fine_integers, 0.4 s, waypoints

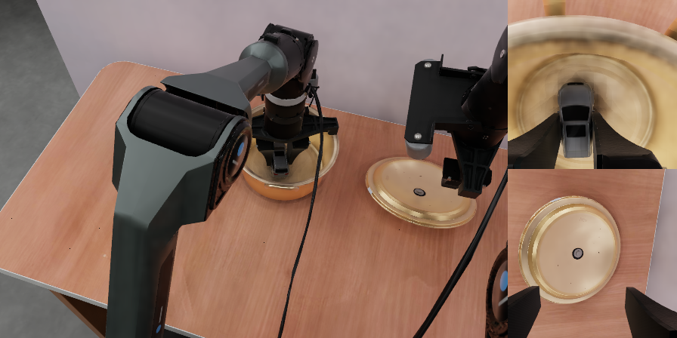R 404 -130 144, 20 1 -98, 98 6 20, 74. L 412 110 23, -3 1 -100, 39 -92 -2, 28. Camera -27 10 658, 53 17 -83, 31 -95 0
40360,-13008,14354,20543,21839,2214,7444,41232,10957,2328,-30605,-6154,420,2799

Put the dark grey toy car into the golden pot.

40330,-12727,14415,20457,22014,2111,7454,41160,10515,2172,-30647,-6179,504,0
